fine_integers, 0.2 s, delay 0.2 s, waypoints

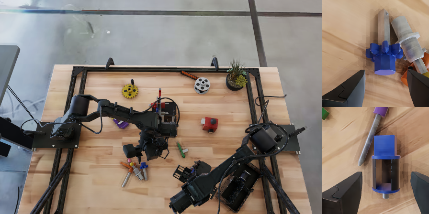R -187 -115 38, 31 -1 -95, -48 -87 -15, 42. L -112 92 42, -57 13 -81, -31 88 36, 35. Camera -300 14 1030, 41 1 -91, 1 -100 0
-18722,-11481,3826,-29261,7882,-4641,4175,-11160,9222,4196,5525,-24899,-3602,3505

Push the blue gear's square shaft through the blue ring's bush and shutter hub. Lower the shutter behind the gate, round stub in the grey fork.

-18522,-11479,3026,-29306,7922,-4521,4314,-11562,9417,3396,5621,-24900,-3602,3576
